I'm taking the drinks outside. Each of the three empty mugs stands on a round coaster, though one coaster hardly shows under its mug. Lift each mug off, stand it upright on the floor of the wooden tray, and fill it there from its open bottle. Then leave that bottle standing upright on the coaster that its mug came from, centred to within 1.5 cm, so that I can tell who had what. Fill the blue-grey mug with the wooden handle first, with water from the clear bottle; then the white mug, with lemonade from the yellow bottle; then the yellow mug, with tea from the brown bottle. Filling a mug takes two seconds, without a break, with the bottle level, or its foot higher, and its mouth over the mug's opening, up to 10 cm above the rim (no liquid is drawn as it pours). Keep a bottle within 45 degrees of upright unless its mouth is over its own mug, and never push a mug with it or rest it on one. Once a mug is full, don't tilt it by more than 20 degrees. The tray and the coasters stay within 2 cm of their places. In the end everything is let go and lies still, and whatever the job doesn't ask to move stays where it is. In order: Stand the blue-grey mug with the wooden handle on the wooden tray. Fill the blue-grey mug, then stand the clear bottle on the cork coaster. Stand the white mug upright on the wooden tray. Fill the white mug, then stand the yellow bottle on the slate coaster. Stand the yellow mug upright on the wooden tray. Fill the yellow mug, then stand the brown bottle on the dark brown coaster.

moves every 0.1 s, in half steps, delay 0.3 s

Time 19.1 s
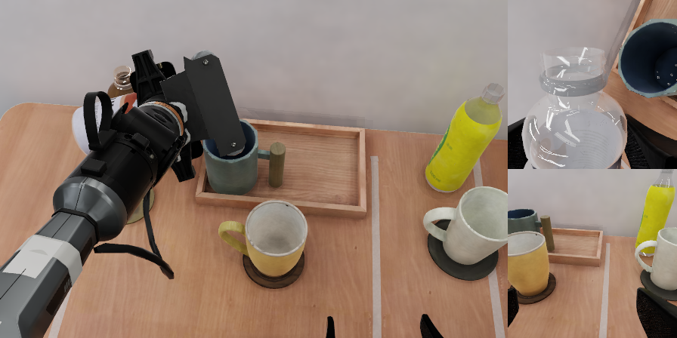C556 R530644294500534594600499500100 L470629365496567574520573435069

L496502501493508539490
L494506499494504529490
L496510499495502519490
L496514499494500515490
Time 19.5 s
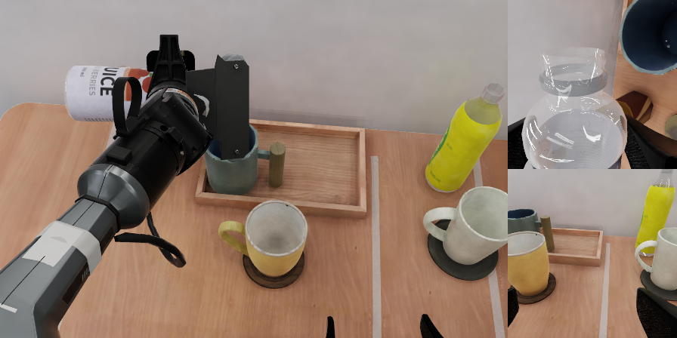C556 R530644294500534594600499500100 L470625366486564575496576435069

L498516498493500511490
L498516498493500509490
L498516498493500507490
L498518498493500507490
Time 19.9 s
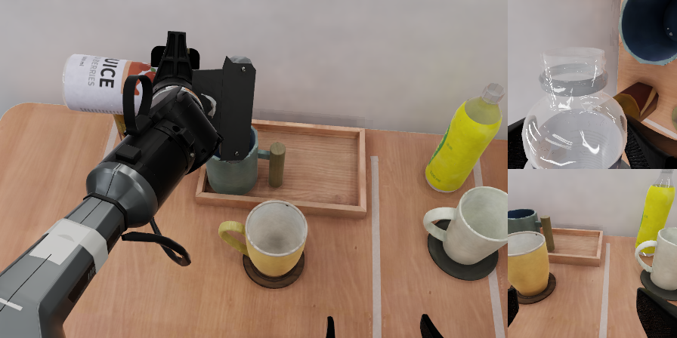C556 R530644294500534594600499500100 L470624366483563576489575435069

L498514498495500507490
L498510498
L498504498
hold
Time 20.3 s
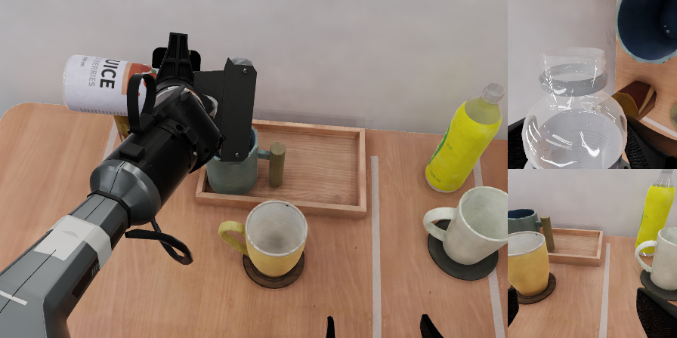C556 R530644294500534594600499500100 L470626366481564574488573433069

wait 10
L500502500499498494490
L500506498500498486490
L501516496498492470490
L503522494500488456490
L503520492500482445490
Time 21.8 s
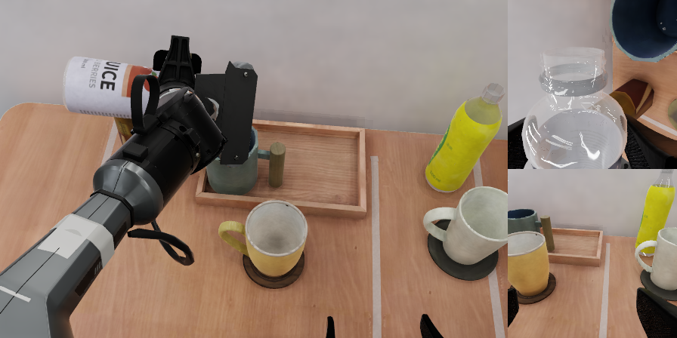C556 R530644294500534594600499500100 L470627366481565574487573433069

L505518489504478439490
L509514489505476435490
L511514488507472434490
L513510490509470434490
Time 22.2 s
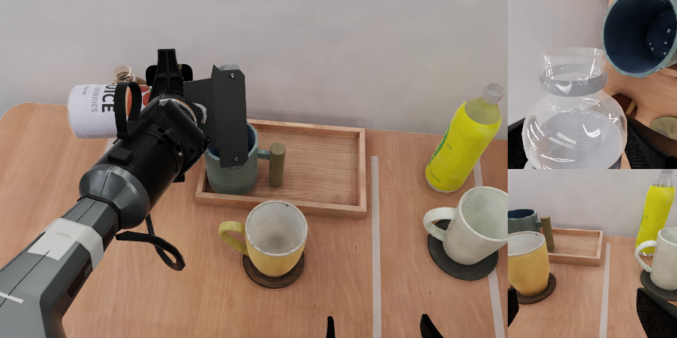C556 R530644294500534594600499500100 L469633364491570570510571430069

L513508490509468436490
L513504492511468436490
L513500492513468436490
L513488492517468435490
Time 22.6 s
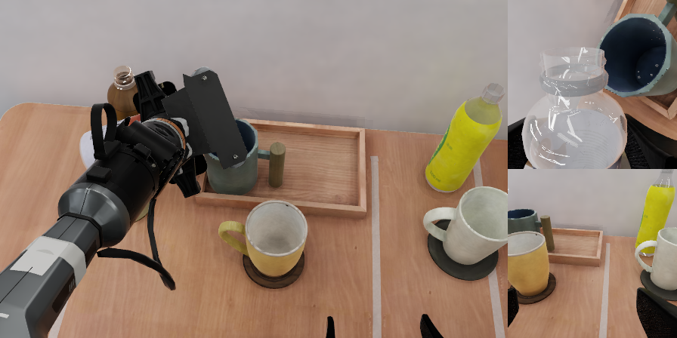C556 R530644294500534594600499500100 L471638360503571570542563435069

L513476494519468435490
L511462494521470436490
L510452497522472440490
L501446496526472442490
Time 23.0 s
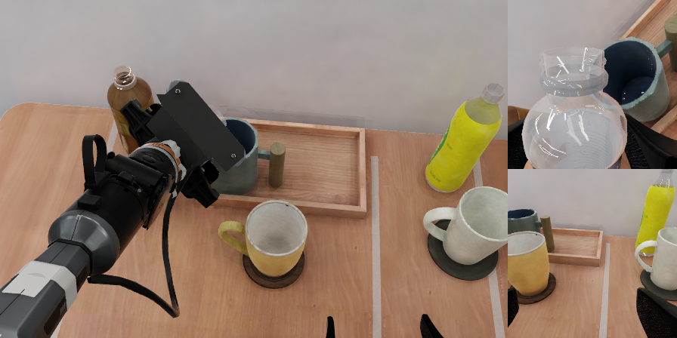C556 R530644294500534594600499500100 L473641357512565575569548446069

L495440497528474442490
L464450499533472449490
L432458503538472456490
L404472507543472464490
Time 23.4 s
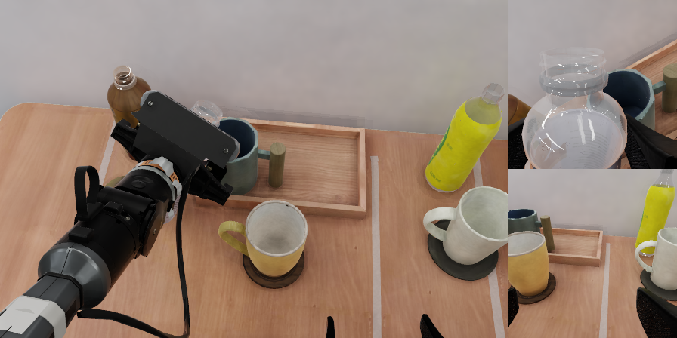C556 R530644294500534594600499500100 L475637355518555582586532460069

L392480509543472464490
L398482508540476466490
L406488505536478469490
L428492502529484476490
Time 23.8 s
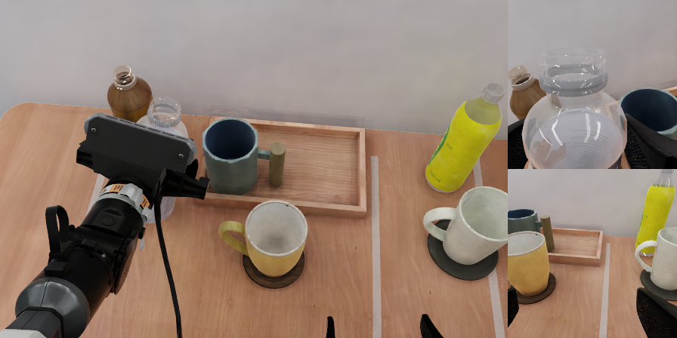C556 R530644294500534594600499500100 L463635355513536592596518479069

L441496500524488481490
L462500499516492488490
L476506499513494490490
L484510500509496495490
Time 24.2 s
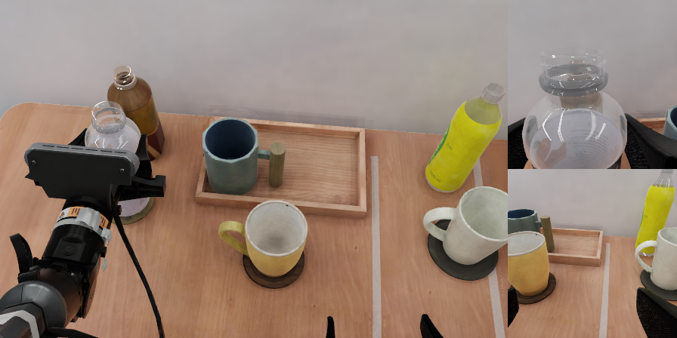C556 R530644294500534594600499500100 L448636355506521598600506492069

L488512500508496497490
L488510500508496497506
L488510502508496497500
L486504502508494497500
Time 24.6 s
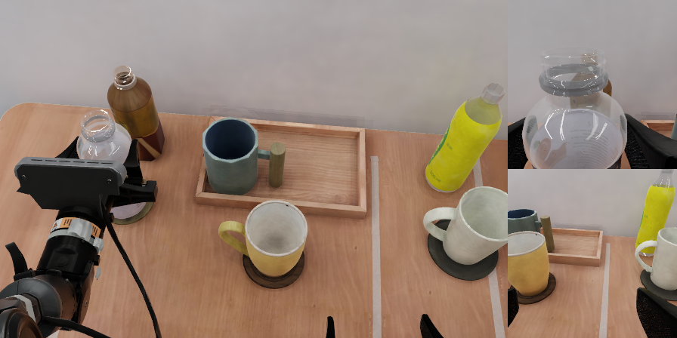C556 R530644294500534594600499500100 L446640355506518598600502493069

L486502500504494497500
L486504498502492498531
L486504498500494498531
L484502498500494498519
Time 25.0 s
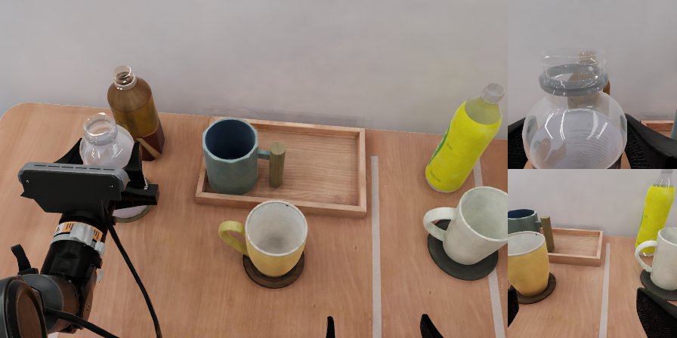C556 R530644294500534594600499500100 L446641355507514599600502492069

L486500498502494498500
L490500499
L492500499
L496498499
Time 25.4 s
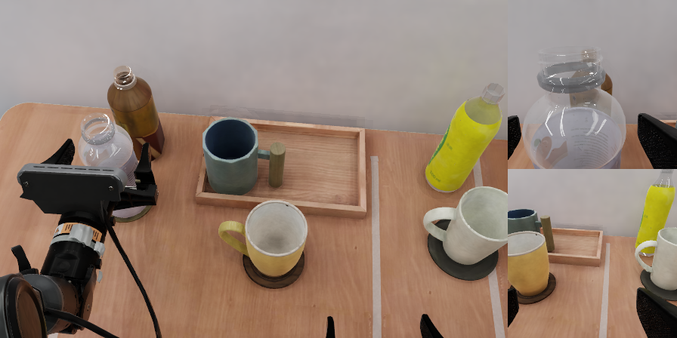C556 R530644294500534594600499500100 L445641355506515599600502494099

hold
hold
hold
hold
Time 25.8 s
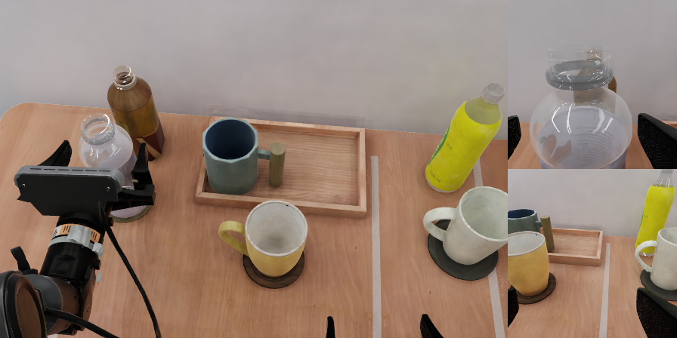C556 R530644294500534594600499500100 L445641355505514599600501495099

L503496479498500500500
L506490457
L520482439490500501500
L535478431484502504500
L547478433478506503500
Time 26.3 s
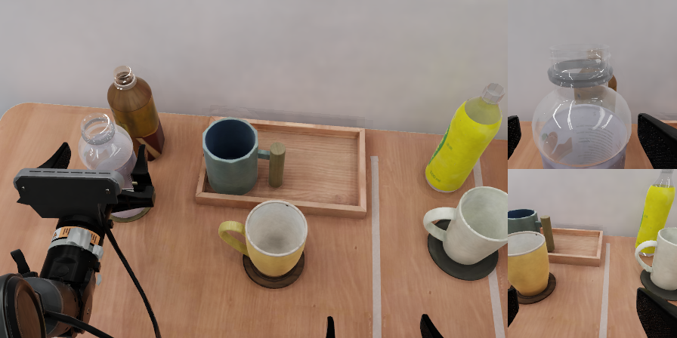C556 R530644294500534594600499500100 L444641352503514599600501497099

L558482439476508503500
L565484447472512504500
L566484452470512504500
L563480461473512506500
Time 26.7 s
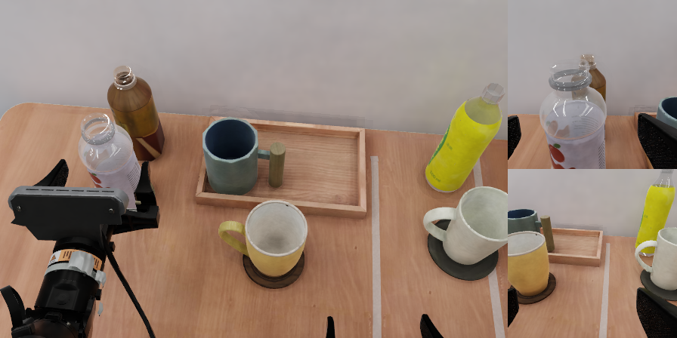C556 R530644294500534594600499500100 L451635341504521598600504495099

L562478467475514508500
L545482478480512505500
L532486483486508504500
L525488488490508503500
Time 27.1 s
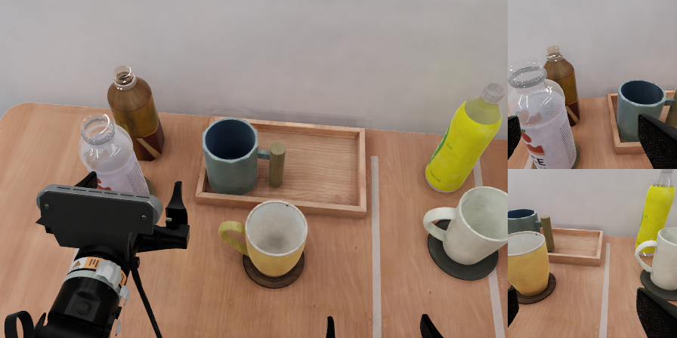C556 R530644294500534594600499500100 L461633335511534593599505487099

L525486490492508503500
L561478488485520506500
L595472483475530508500
L629472484465540513500
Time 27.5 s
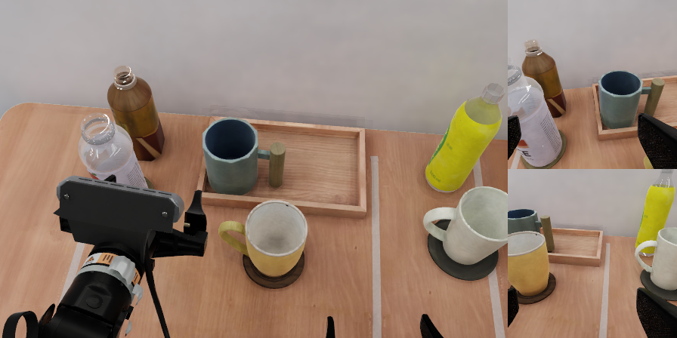C556 R530644294500534594600499500100 L466632332515543589598506481099

L645478486462546517500
L654488491460546520500
L660490492462544517500
L663496496464538517500
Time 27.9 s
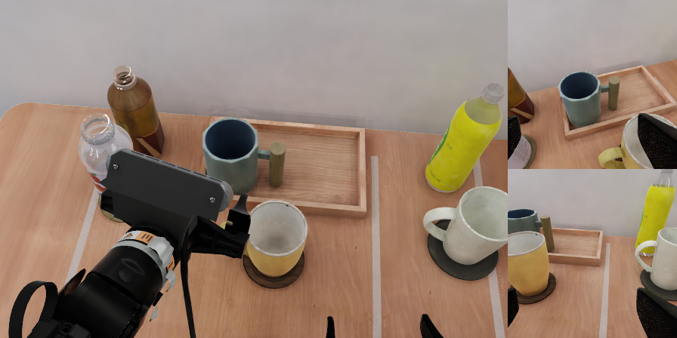C556 R530644294500534594600499500100 L487626330531557576591506458099

L661500498468534517500
L662508500472530516500
L659516498474528518500
L659526496478526517500
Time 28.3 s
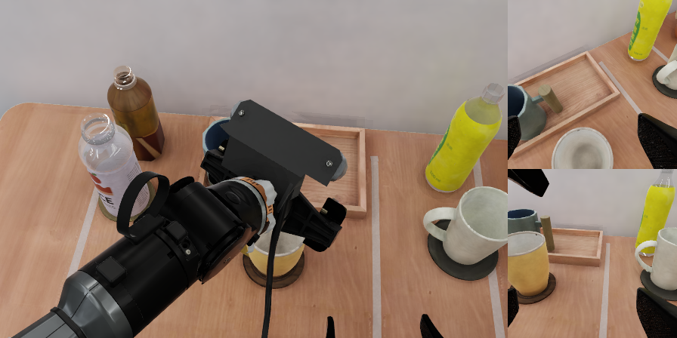C556 R530644294500534594600499500100 L511626331539573556579504439099

L657530494480524517500
L648536490482522517500
L641536484484520516500
L614532478490518516500
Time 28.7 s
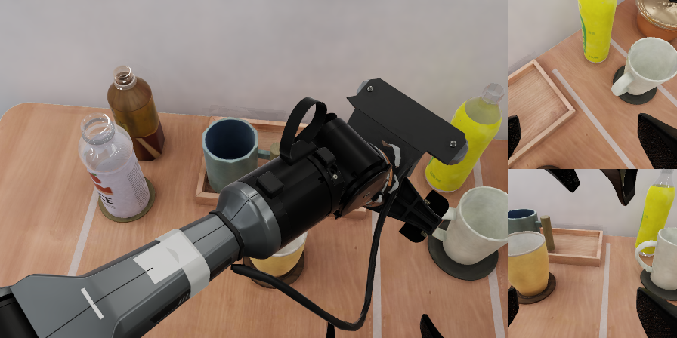C556 R530644294500534594600499500100 L542631333540584537568501426099

L591524475492514513500
L558514480495510509500
L536506485497508506500
L514498488499504504500
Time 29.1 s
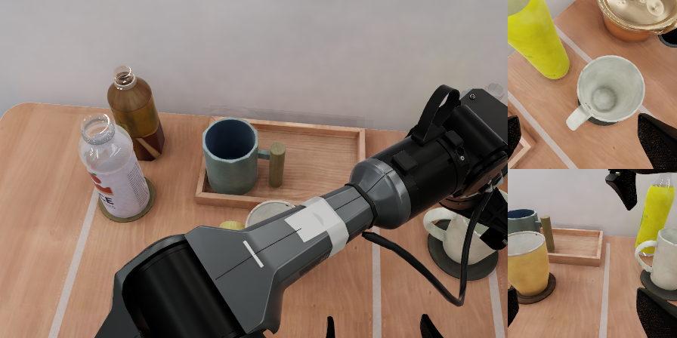C556 R530644294500534594600499500100 L564639331536589527560500420099

L505494489
L501492490
L501492492
L501492492
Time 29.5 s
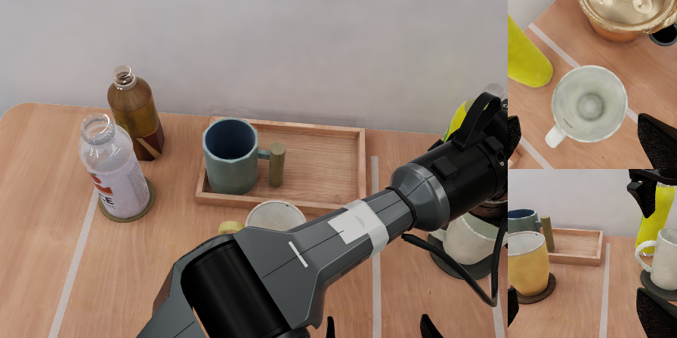C556 R530644294500534594600499500100 L568640330535590525558500418099

L501492492
L501492494
L500496498
hold
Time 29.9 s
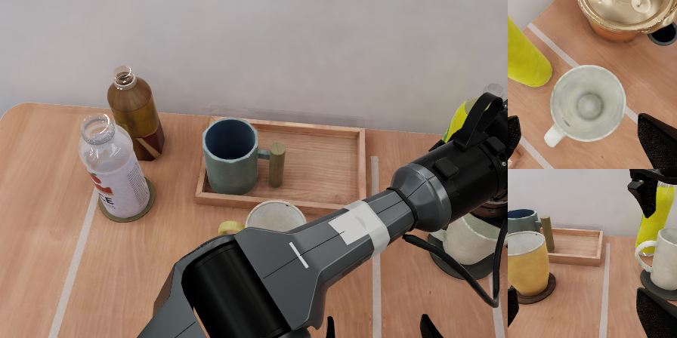C556 R530644294500534594600499500100 L569640329535590525557501418099

hold
hold
L509524507
L520546511
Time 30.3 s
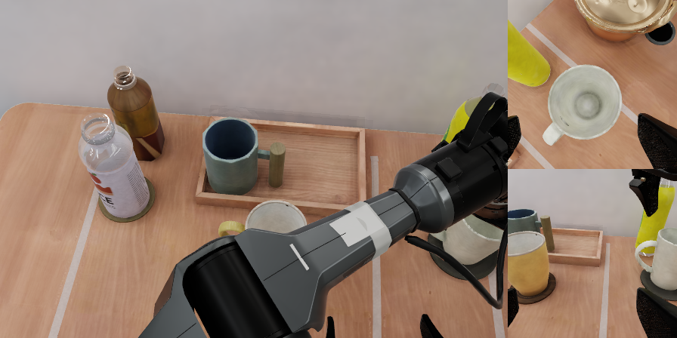C556 R530644294500534594600499500100 L569639329535591525557501418099

L529564520
L534572524
L525548519
L521532519
L519522522503498494500
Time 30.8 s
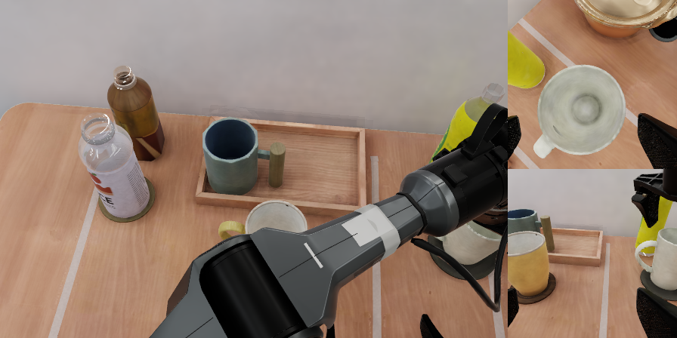C556 R530644294500534594600499500100 L572649330533591524557501418099

L517514522503498494500
L511510523
L505504520501498496460
L504498516501498496460
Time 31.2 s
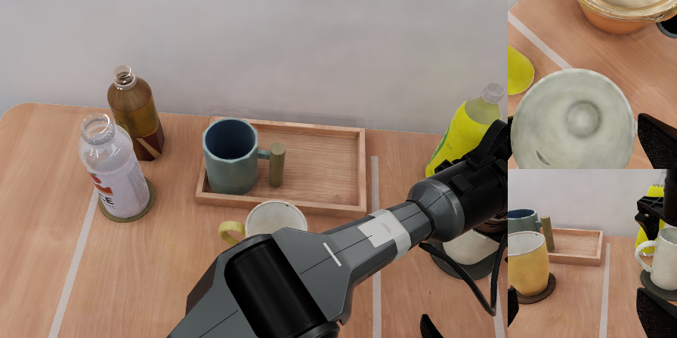C556 R530644294500534594600499500100 L574654332533591523557501417099

L502494512501498496460
L502494512501498496460
L502494512501498496460
L502494512501498496460
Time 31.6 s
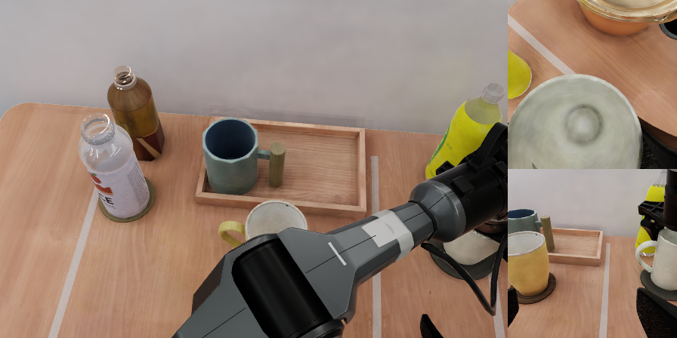C556 R530644294500534594600499500100 L575656332533591524557501418079

L501482506
L500470500
L500450498
L500430498
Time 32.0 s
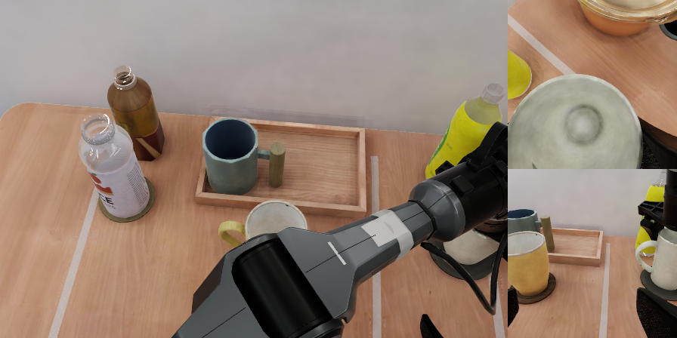C556 R530644294500534594600499500100 L575656333534591523557500418079

L500434500
L502450502
L502466500
L500472500
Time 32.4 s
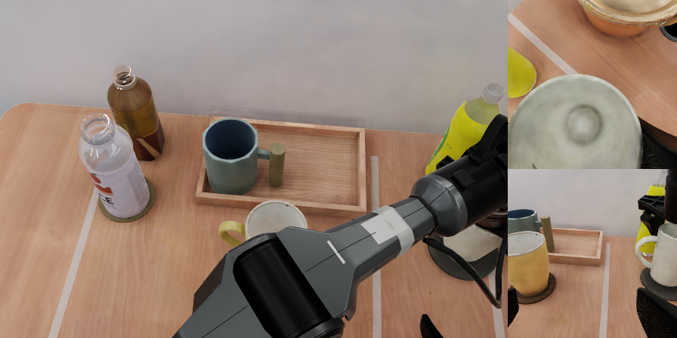C556 R530644294500534594600499500100 L575651333533592523558500418079

L502472500
L502474500
L502474500
L502478500
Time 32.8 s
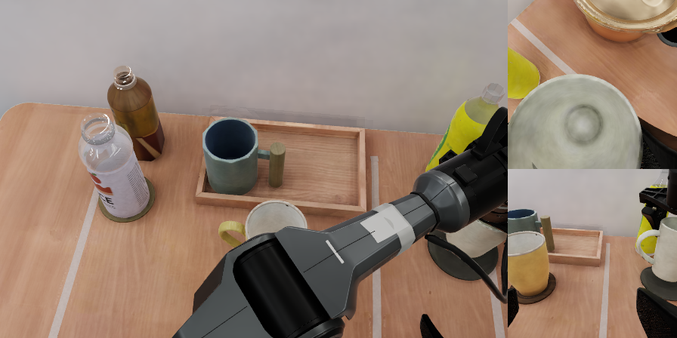C556 R530644294500534594600499500100 L575651333533592523558500418079

L502480500
L502488500
L500494500
hold
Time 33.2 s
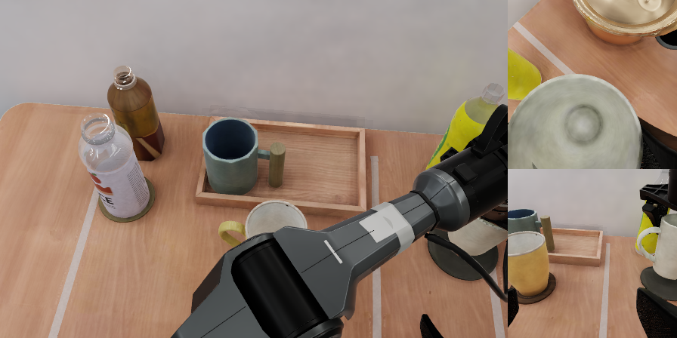C556 R530644294500534594600499500100 L575648333534591524558500418079

hold
hold
L474496516
L446488532
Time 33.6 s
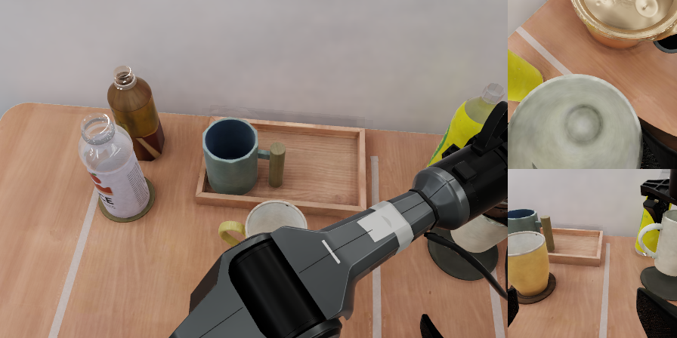C556 R530644294500534594600499500100 L575647333534591524558500418079

L411484559
L387482584
L374488598
L373494600
L376502598504500499490
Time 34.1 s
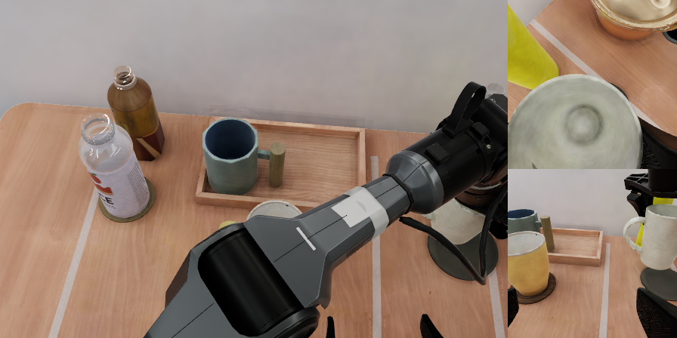C556 R530644294500534594600499500100 L566645338534591523557500418079

L378506596
L377512592
L377514588
L385522575
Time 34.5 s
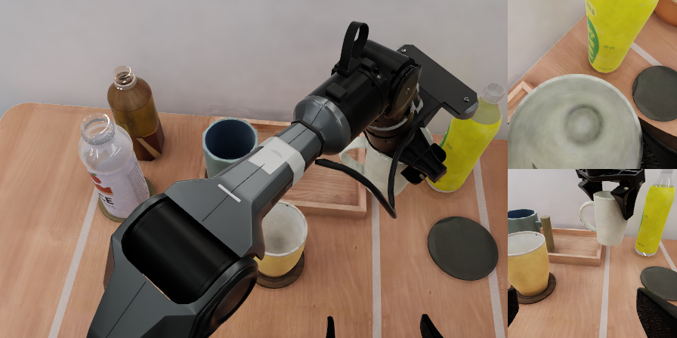C556 R530644294500534594600499500100 L540643357533591525559500419079

L395528561500498498490
L417536542
L440540531
L466542519
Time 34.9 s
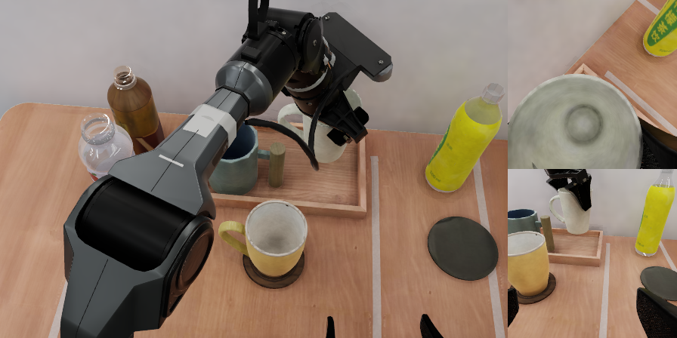C556 R530644294500534594600499500100 L522644370534590526559501419079

L480544515498500498490
L493548507
L499548504
L502550502496498499506
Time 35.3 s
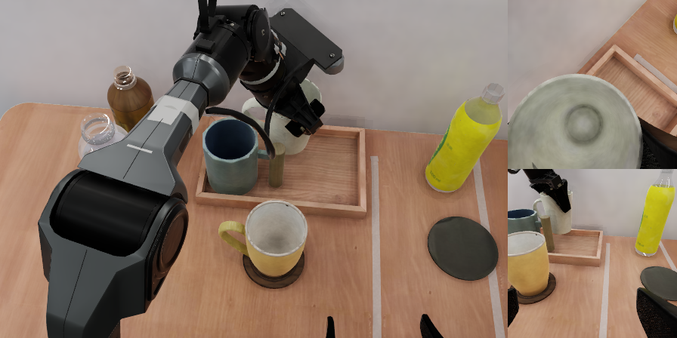C556 R530644294500534594600499500100 L511647375534590527560501420079

L503550504
L503542504
L502530502
L500522502498500498522
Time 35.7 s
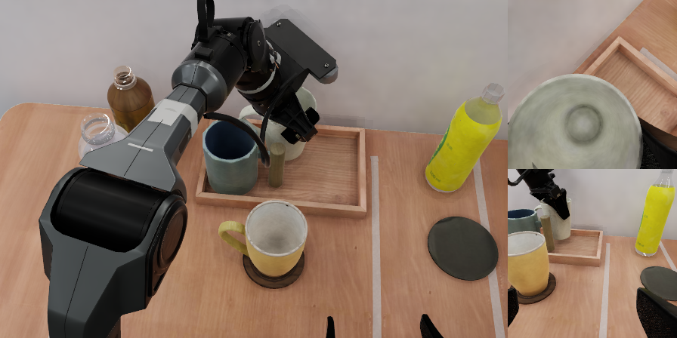C556 R530644294500534594600499500100 L510652375534590526560501420079

L502518502498500498522
L502520500496500501512
L499524496
L497524494494500501500
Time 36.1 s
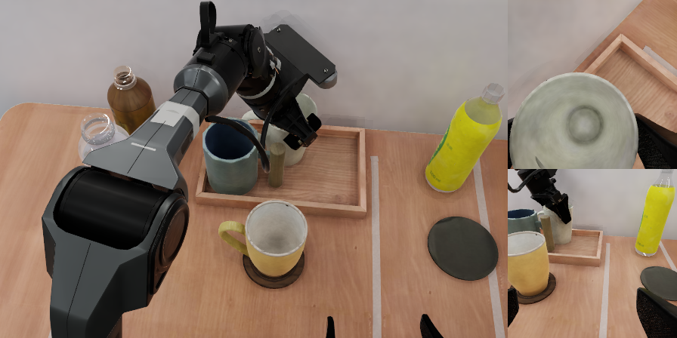C556 R530644294500534594600499500100 L510654376535590527560501420093

L497522494
L499520494
L499516496
L499512496
L497506496
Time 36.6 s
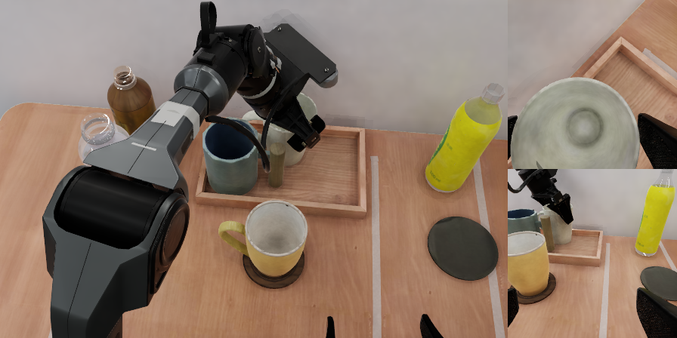C556 R530644294500534594600499500100 L511655376535590527560500420099

hold
hold
hold
hold
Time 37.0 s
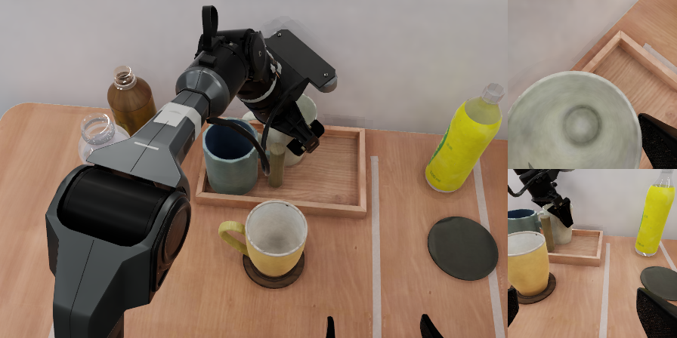C556 R530644294500534594600499500100 L511656375535590525559499420099

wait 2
R511490509500506498500 L489474491502496498500
R521478519497510496500 L479452483502494498500
R536466541497516496500 L452416460509476489500
R547452560501520496500 L430392443516462482500
R555454575505522495500 L405392428523446477500
R560460583510522497500 L393400424529440476500
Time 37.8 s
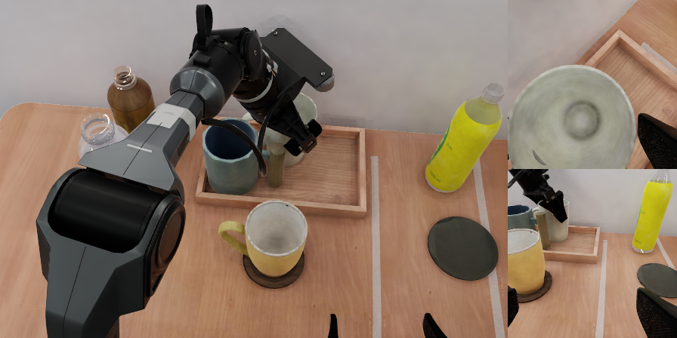C556 R532644296504538592600498496100 L508651372535590527562500422099

R563466588514522496500 L382418418535438477500
R563466592516520496500 L377432414539438478500
R564472598518518498500 L371444413544438482500
R563478602518514498500 L367452412544440486500
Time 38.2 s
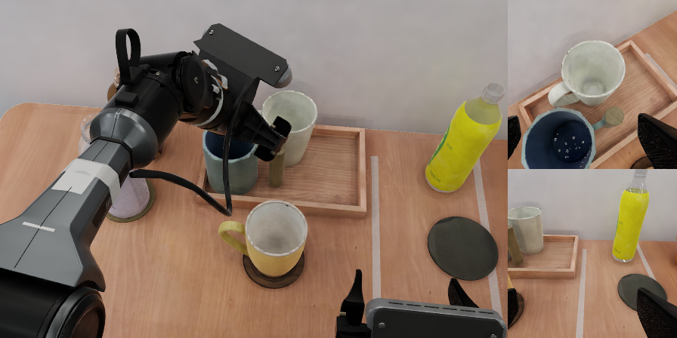C556 R541640309517538591598497483100 L490634358533580551583500445099

R567488606520514497500 L363462414545440490500
R572492609520512497500 L361470418546442494500
R569496602520512499500 L378482434540448496500
R566496594520510499500 L396488448534456499500
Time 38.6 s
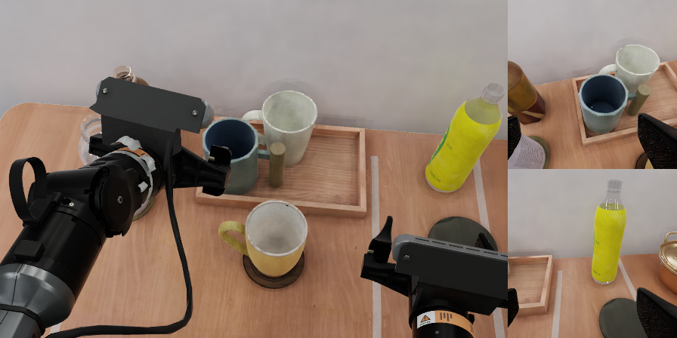C556 R552639325527533591596497473100 L468627342517562577597501478099

R551496574516506500500 L427490468524468501500
R538496557514504500500 L449492479518478501500
R521494533510502501500 L472492490510488503500
R510492517506500501500 L487492496506494501500
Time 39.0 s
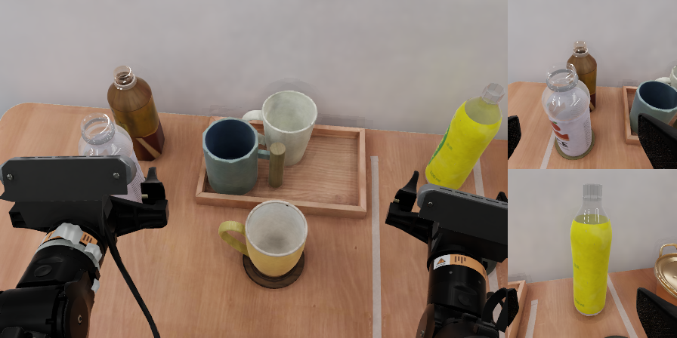C556 R563641340533526591594499466100 L450626332495546589600501505099

R505492507 L496492501
R503492508 L498492502
R501492508 L498492502
R501492506 L498492502
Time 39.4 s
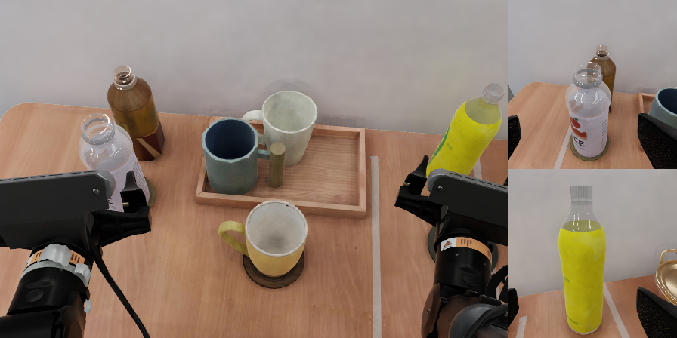C556 R565641343534524591594500465100 L446625330491543590599500510099

R501494504 L500494500
R500498502 L500494500
L500496500
hold
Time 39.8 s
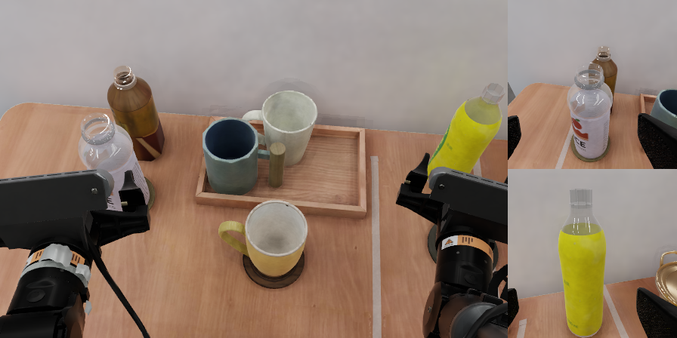C556 R565640344533523591594501466100 L446625330490542590599501511099

hold
hold
R509502521
R516506540
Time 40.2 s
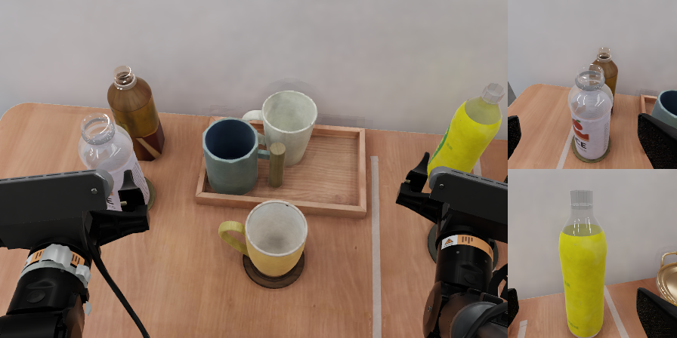C556 R565640344533523592594501466100 L446625330490542590599501511099

R523510561502500500500
R526514571
R517510550
R514510544
R514514544
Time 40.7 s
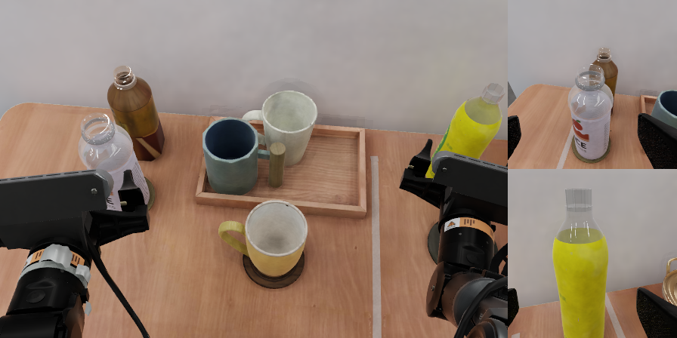C556 R569642353533522592594501466100 L446625330490542590599501511099

R512516545
R509516537
R505516522
R502514512
